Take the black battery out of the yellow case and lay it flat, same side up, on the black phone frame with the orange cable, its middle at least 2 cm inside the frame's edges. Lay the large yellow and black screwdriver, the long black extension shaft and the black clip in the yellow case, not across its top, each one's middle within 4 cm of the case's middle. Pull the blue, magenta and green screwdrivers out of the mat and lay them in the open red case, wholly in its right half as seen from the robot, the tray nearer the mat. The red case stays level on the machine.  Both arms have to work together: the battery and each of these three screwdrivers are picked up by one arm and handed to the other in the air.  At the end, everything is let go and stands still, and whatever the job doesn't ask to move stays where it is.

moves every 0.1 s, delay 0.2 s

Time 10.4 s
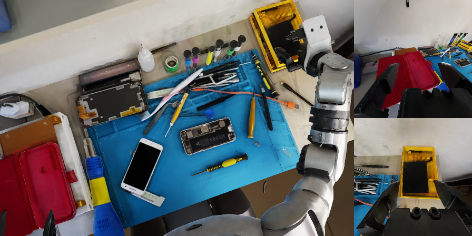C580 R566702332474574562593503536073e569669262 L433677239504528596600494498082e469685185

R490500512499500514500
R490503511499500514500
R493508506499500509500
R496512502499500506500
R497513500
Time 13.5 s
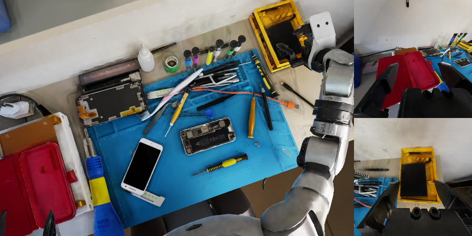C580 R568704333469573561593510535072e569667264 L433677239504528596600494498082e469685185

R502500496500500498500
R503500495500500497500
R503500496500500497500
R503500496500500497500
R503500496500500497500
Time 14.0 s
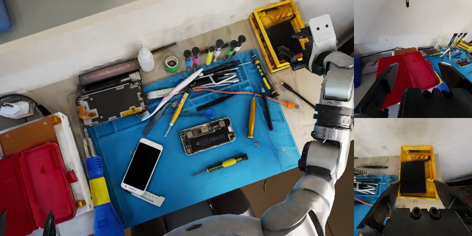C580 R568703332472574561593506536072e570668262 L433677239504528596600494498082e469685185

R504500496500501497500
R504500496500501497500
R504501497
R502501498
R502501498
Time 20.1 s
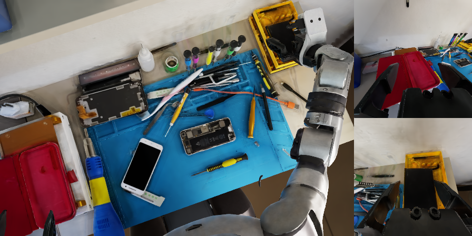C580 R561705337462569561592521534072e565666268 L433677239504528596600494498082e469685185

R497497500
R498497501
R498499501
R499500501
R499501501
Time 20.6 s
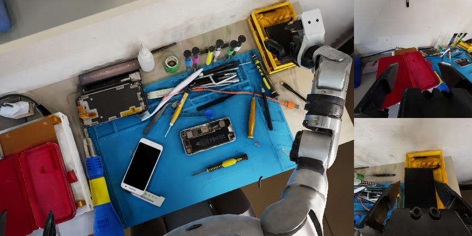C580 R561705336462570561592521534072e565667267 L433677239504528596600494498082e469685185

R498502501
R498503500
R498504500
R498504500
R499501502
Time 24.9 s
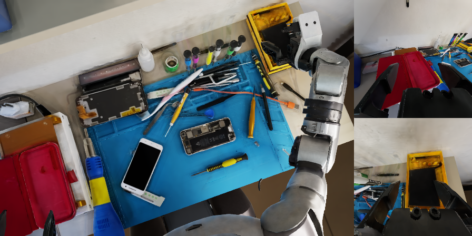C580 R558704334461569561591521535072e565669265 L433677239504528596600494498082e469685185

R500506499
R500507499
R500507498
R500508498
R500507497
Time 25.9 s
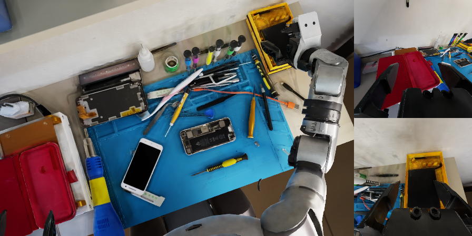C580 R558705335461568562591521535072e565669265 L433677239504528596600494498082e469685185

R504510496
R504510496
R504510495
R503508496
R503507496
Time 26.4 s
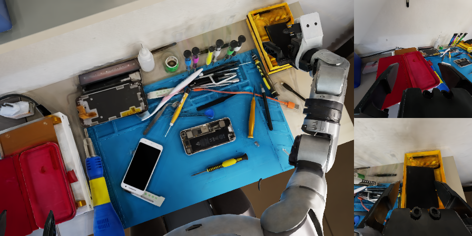C580 R560706335461568562591521535072e565669265 L433677239504528596600494498082e469685185

R502507496
R501506497
R500506497
R500506496
R500505496
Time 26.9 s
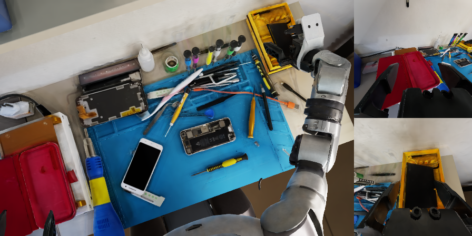C580 R561707335461568562591521535072e565669265 L433677239504528596600494498082e469685185

R499505496
R499505497
R499504497
R499504497
R499503498
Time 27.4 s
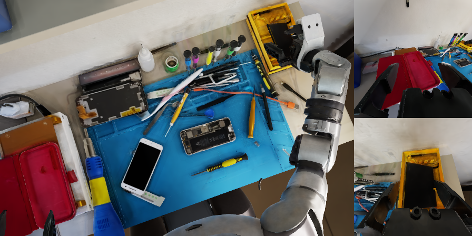C580 R561707335461568562591521535072e565669265 L433677239504528596600494498082e469685185

R499503498
R499503498
R499503498
R499503498
R499503498
R499502498
R499502499
R500502499
R500502499
hold
R499502499
hold
R499502499
R499499499
R499497499
R499494500
R500491501500500501500
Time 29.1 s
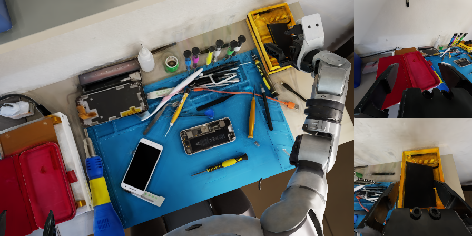C580 R561707335461568562591521534072e565669265 L433677239504528596600494498082e469685185

R502489499501500498500
R504487498502499494500
R505486499503499492500
R505485501504499491500
R506484503505499491500
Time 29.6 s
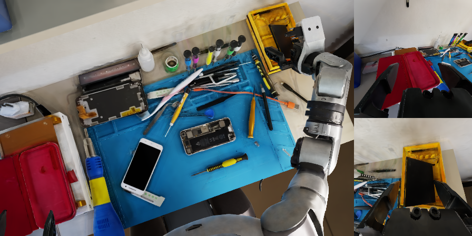C580 R561707332462572558592521533072e566669264 L433677239504528596600494498082e469685185

R506484504506499491500
R506484506506499493500
R506485506506500494500
R506486506506500494500
R507486505506500493500
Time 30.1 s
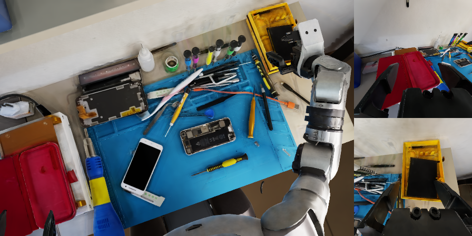C580 R562706329468575557593514534072e567671262 L433677239504528596600494498082e469685185

R507486505506499493500
R507486505506499493500
R507486506506500494500
R507486507506500494500
R505488507506500495500
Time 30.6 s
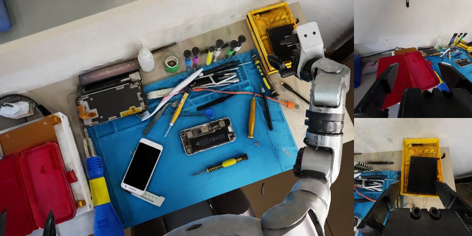C580 R563706328471577557593509535072e568672260 L433677239504528596600494498082e469685185

R505489507506500496500
R505490507506500497500
R505491507505500497500
R505491508506500497500
R505491508506500497500
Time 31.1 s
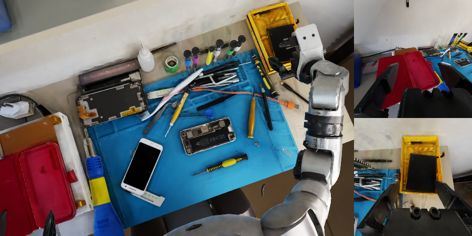C580 R563707327474577558594506535072e568672259 L433677239504528596600494498082e469685185

R505490507505500497500
R506489508505500497500
R506489507505500497500
R506489508505500497500
R506489508505500497500
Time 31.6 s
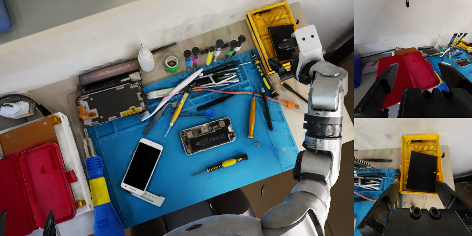C580 R563707327474577558593505535072e568673259 L433677239504528596600494498082e469685185

R504490507504500498500
R502492505503500499500
R501494504
R501496503
R500498502
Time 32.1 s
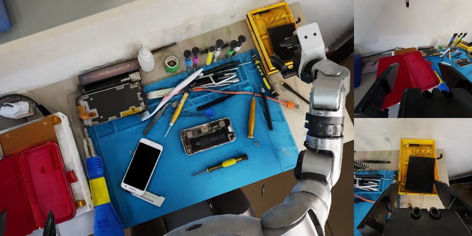C580 R565705328475576560594502535072e568672259 L433677239504528596600494498082e469685185

hold
hold
hold
R501500500500503500500
R502501502500507500500
R503500503500509500500
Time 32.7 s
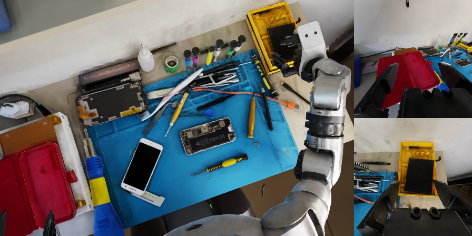C580 R565705329476575561594502535072e568672259 L433677239504528596600494498082e469685185

R503501503500509500500
R503501501500506500500
hold
R499501500
R498503500
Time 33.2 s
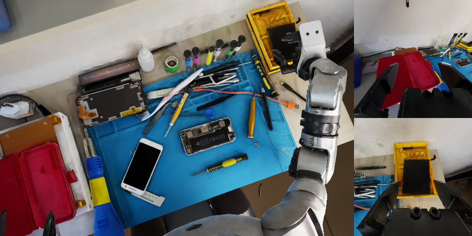C580 R566705330483575563597502525072e566673260 L433677239504528596600494498082e469685185

R498504500
R499505500
R499506499
R499505499
R500505499
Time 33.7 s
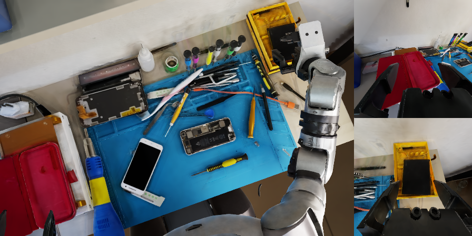C580 R566706330483575564597502524072e566674260 L433677239504528596600494498082e469685185

R500506499
R500506499
R500507499
R500507499
R500507498
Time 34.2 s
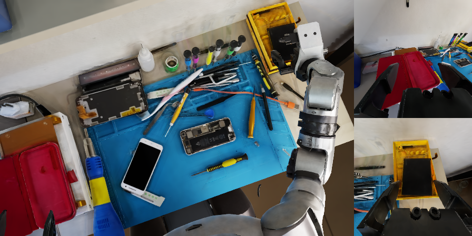C580 R566707330482575564597502525072e565674260 L433677239504528596600494498082e469685185

R501505498499500500483
R501503498500500500483
R500503498500500500489
R500502498499500500489
R499503498499500500489
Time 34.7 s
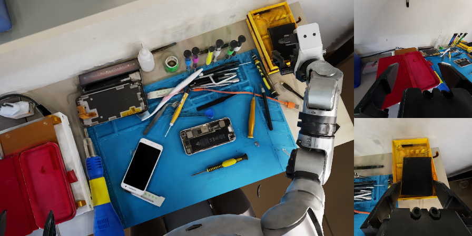C580 R566708330483575564597502525067e565674259 L433677239504528596600494498082e469685185

R499503498
R499502499
R499502499
R499502499
R499502499
R499502499
R499502499
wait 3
R503500501
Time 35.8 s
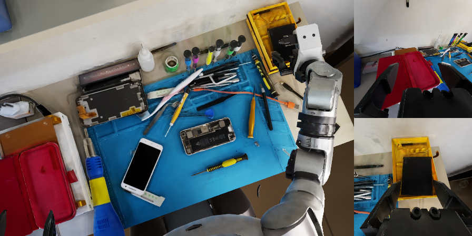C580 R566709330483575564597501524067e565674259 L433677239504528596600494498082e469685185

R505500501
R507500502
R510499503
R511499503
R512499503
R509499502
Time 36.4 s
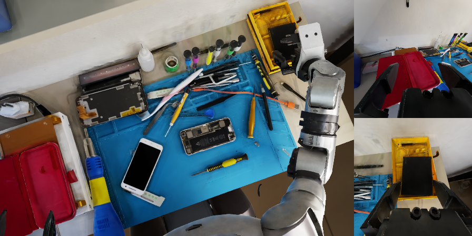C580 R567709331481575563597503526067e566674260 L433677239504528596600494498082e469685185

R508499501
R503499499
R501499498
R501499498
hold
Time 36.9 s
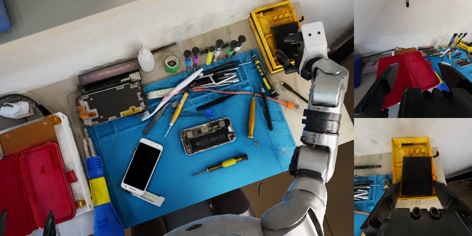C580 R568709331481575564597503526067e566673260 L433677239504528596600494498082e469685185

hold
R501496500
R501492500
R500489500
R501485502
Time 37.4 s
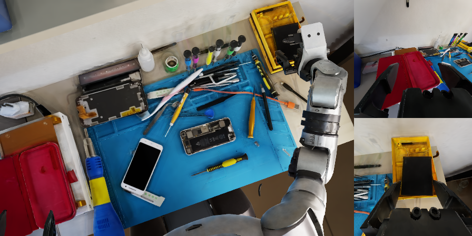C580 R568709330482575563597502524067e566673260 L433677239504528596600494498082e469685185

R500483504
R500482504
R499485505503499499490
R499488506503499499490
R499491506503499500490
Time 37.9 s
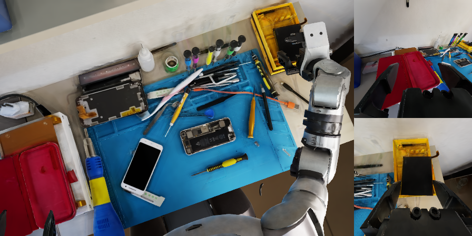C580 R569706329483577562597502523067e567673260 L433677239504528596600494498082e469685185

R499491506503499500490
R500492505503499500490
R500492505503499500490
R500493504
R499495503
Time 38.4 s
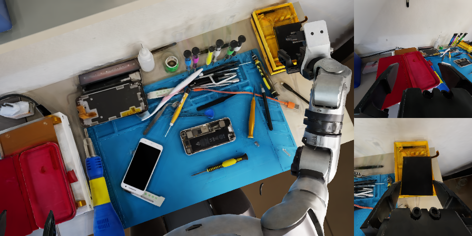C580 R569705329483576562597502524067e567672260 L433677239504528596600494498082e469685185

R500497502
R500498501
hold
hold
hold
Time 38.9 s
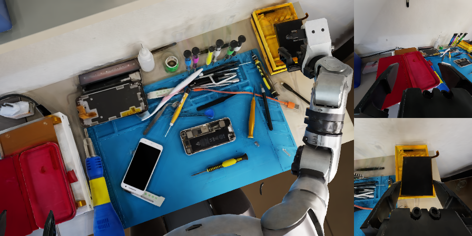C580 R568703330483575564597502524067e567672261 L433677239504528596600494498082e468685185

R501496498 L503500502499502501493
R501492496 L505500505499503501493
R501489493500499500490 L508500507498505502495
R500489490499498500490 L509501508497506502500e496492489
R498491487499495500490 L509501509497506502500e495490487
R496493485499493500490 L512499510498508502500
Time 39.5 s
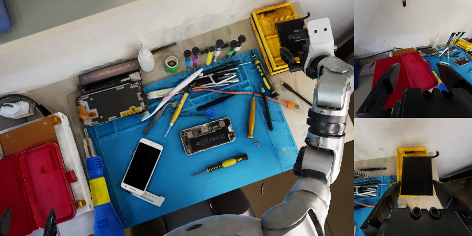C580 R569700329482575564597502525067e568671260 L434677240507530595600495495075e468684185

R494496484500492500490 L512498512500507502500
R492496485500491500490 L512499510499507503500
R492496485500491500490 L511500510498507502500e493494496
R494495485500491500490 L511500510497507503500e490492495
R493496484500491501490 L512500510498507502500
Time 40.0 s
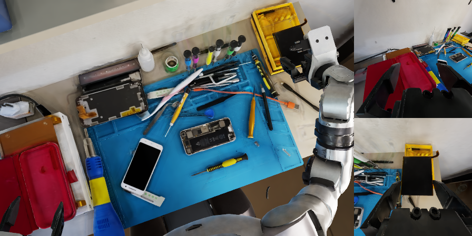C580 R567697323476575562593501536067e573671255 L438677244514534593599498485075e466682182

R494496485500491501490 L512499510499507502500
R494495486500491501490 L511499510498507502500
R495495486500491500490 L511500509497507502500
R494495485500491500490 L511500509497507502500
R494495485500491500490 L510500509497506502500
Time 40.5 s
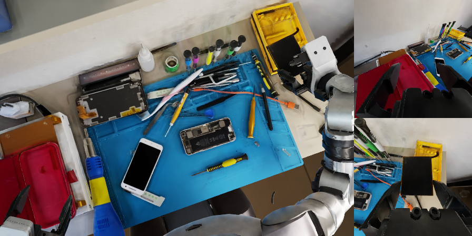C580 R564696316467575557587502549067e577670250 L443677248523538590597501475075e462680181

R494495485501491501490 L510500509498506502500
R494496486501491501490 L510501509498506502500
R493496486501491501490 L510501509497506502500e488494503
R492496487500491500490 L509501510497506503500e487492503
R492496487500491500490 L510500509497507502500
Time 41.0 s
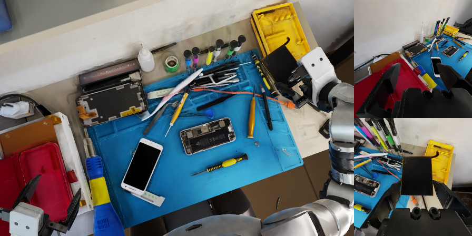C580 R561694310458575552579502561067e580669246 L447678252530542586594503466075e458679183

R491497487500491500490 L511500509498507501500
R491498488500491500490 L510500509498506501500
R490498489500491500490 L510501509498506501500
R490499489500492500490 L510501509497506502500
R489500488499491500490 L510500509497506502500
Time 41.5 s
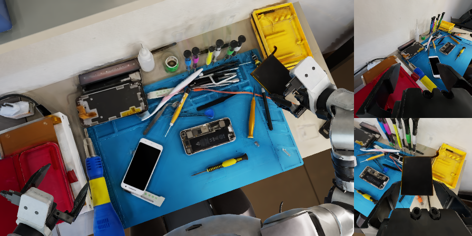C580 R556692304451574545569502573067e581668243 L451678256537547580590504456075e452676186

R488500489499491500490 L510500509497506502500
R488501490499491500490 L510500509498506502500
R488502490499492500490 L509501509497506502500
R488502490499492500490 L509501509497506502500
R487502491499492500490 L509501509497506502500
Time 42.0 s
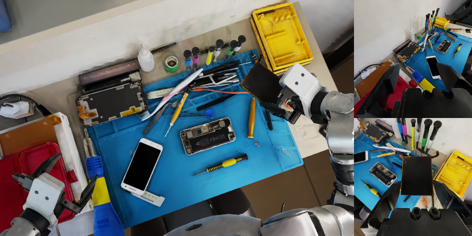C580 R550691300445574538557501582067e582668242 L456678260542551574585506448075e447674190

R487502492499492500490 L509501509497506501500e489491510
R486502493499492500490 L509501509497506501500e489490511
R486502493499492500490 L509500509497506501500
R486502493499492500490 L510499509499506501500
R486502493499492500490 L509501508498505502500
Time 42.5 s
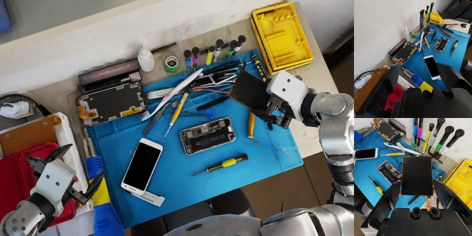C580 R544691297440574530545501589067e582668243 L460679264548556567579506439075e442671196

R486502494499492500490 L510501508497505502500
R486503494498492500490 L509501508497506502500
R486503494498492500490 L509502507497506502500
R486503493498493501490 L509502507497505502500
R487503493499493501490 L510501507498505503500
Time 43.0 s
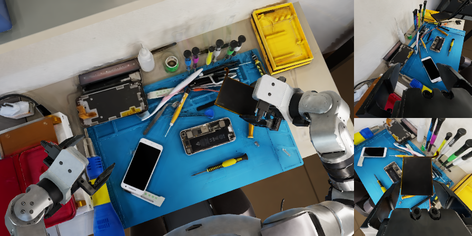C580 R537691294437574522533500595067e581667246 L465679267553560560572505431075e439669202

R486502493499492500490 L510501507498505502500
R485502493499492500490 L510502507498505502500
R486503493499492500490 L509501507498505502500
R486503493498493500490 L509502507497505503500
R486503494498492500490 L509502506497505503500
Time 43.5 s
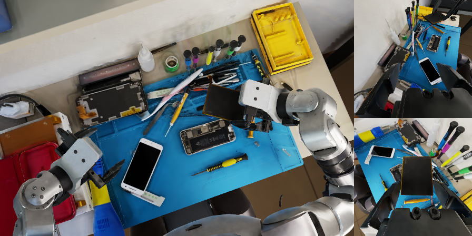C580 R530691291434574513520500598067e580667249 L470680270556564553565505424075e438667208

R486502494498492500490 L509502506498505503500
R486503493498492500490 L509502506498505502500
R486503494498493500490 L510501507499505502500
R486503494498493500490 L510501507499504502500
R486503494499493501490 L510501506499504503500
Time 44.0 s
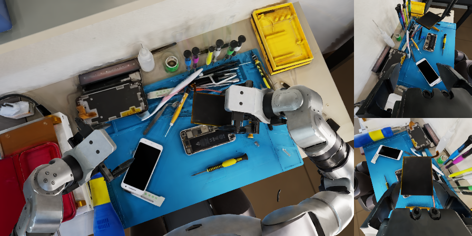C580 R523691288433575504506500600067e578667253 L475682272559568544557503418075e437665215

R486503494499493501490 L509501506499504503500
R485503494499492500490 L509501507499504503500
R485503495499492500490 L509501507499504503500
R486504495498493500490 L510501506499504502500
R488504496498494500490 L509501506499504502500
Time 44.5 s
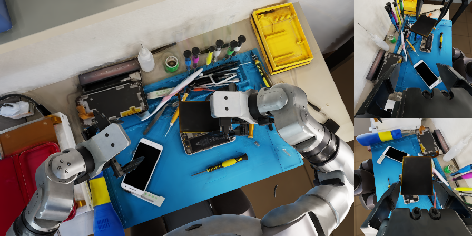C580 R516690285433574495492500600067e575667256 L481683273561571536550502413075e437665221

R491503498499496500490 L506500506
R492503498499497500490 L505499506501502502500
R492502498499497500490e497497507 L505498506501502502500
R491502499499496500490e497496508 L506497507501502502500
R494502499 L503497507
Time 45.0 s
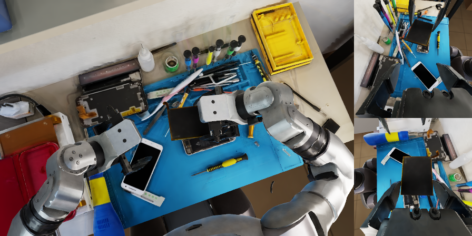C580 R511691283434574488482501598067e573667260 L485685273561573529544499410075e439664225

R493502499499498501490 L503497506502501501500
R493501499499498501490 L503497506502501501500
R492500499499497501490 L504496507502502501500
R493501499 L504496507
R495502500499499500490 L503495507
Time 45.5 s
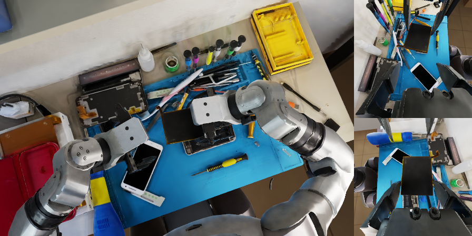C580 R509691281435575484476501597067e571666262 L487686273561575526541498409075e440664228

R495501500499499500490 L503495507502501501500
R496501501500499500490 L502495507
R495501501500499500490 L502496507
R496501501500499500490 L502496506502500501500
R495501501499499501490 L502495507
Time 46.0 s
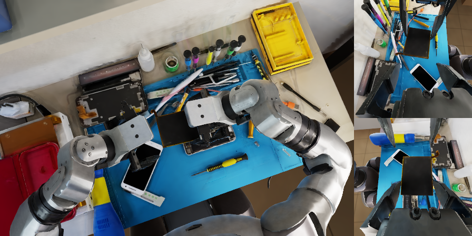C580 R506691280436575480472501596067e570666264 L489686274561576523538497408075e440664230

R496501502499499501490 L501495507503501501500
R495501502 L502495507
R496500502500500500490 L501495507503501501500
R496501501500500500490 L502494508
R497501502500500500490 L502495507
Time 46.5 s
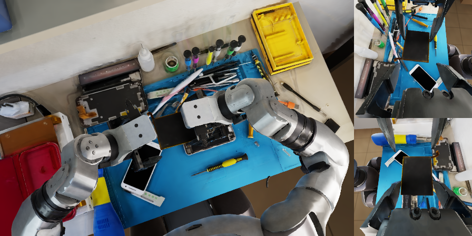C580 R505691280437574478469501595067e568666265 L490687274561576521536497407075e441664232

R496501501500499500490e499497503 L503495507502501501500
R496500502e498496504 L503495507
R495500501499499501490 L503495508502501501500
R496500500 L502495507
R497500501 L500494507
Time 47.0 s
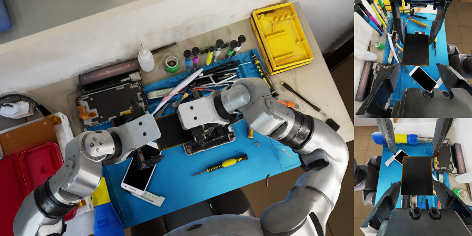C580 R504691279438575477466501594067e568665266 L492687274561577519534497406075e442663233

R498500502 L500494507504500500500
R498500502 L500493507504500500500
R498500502 L500493507504500500500
R499499502 L499495505
R499499502 L499497503
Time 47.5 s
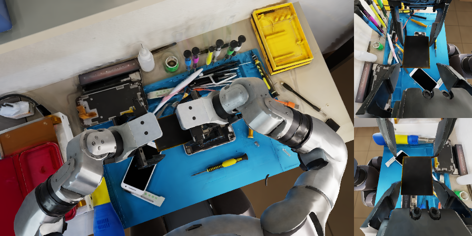C580 R503692279438575476465502594067e567665266 L492687275561577519533497406075e442663234

L500498502
hold
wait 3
L503501501
L505503502
L505505503499501500500
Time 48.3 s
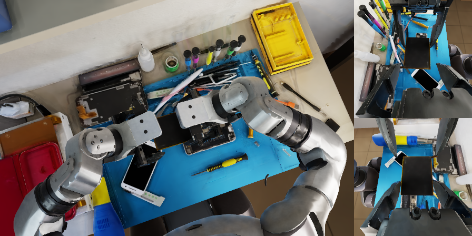C580 R503691279437574476466502594067e567665266 L492686276561577521534499406075e442663234

L504507502
L504507502499502501500
L505506501
L504505501
L504505500
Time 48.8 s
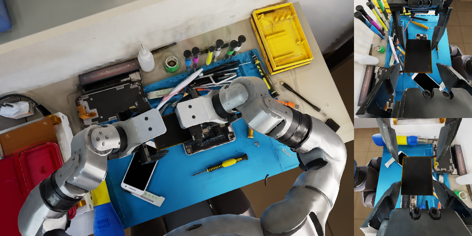C580 R503691279437574476466502594067e567665266 L494688277561577520532499405075e443664236

L503505501
L503506500
L502507500
L502507500
L503507500
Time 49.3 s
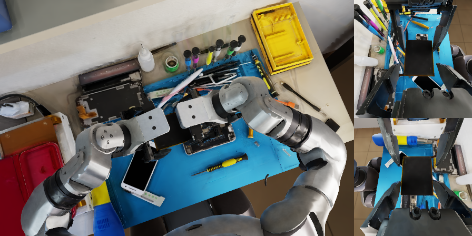C580 R503691279437574476466502594067e567665266 L495689278561577520532499405075e444664236

L503507499
L503508499
L502507499499501500500
L502505499499501500480
L501503498499501500480
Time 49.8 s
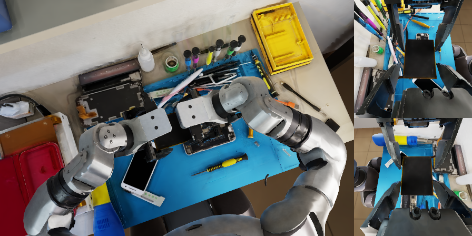C580 R503691279437574476466502594067e567665266 L496691278561577520532499405075e445665236

L501502499500501500488
L501502499500500500489
L501502499500500500489
L500502499
L500502499
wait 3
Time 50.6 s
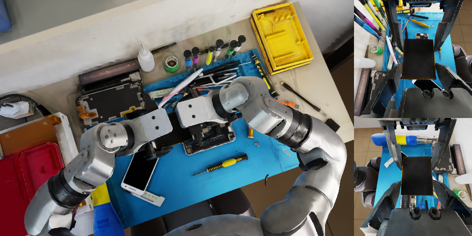C580 R503691280437574477467501594067e567665266 L497692278561577519531499405067e445666236

R500500499500499500514
R500500499500499500512
R500500501501500500508
L500498501
L500498501
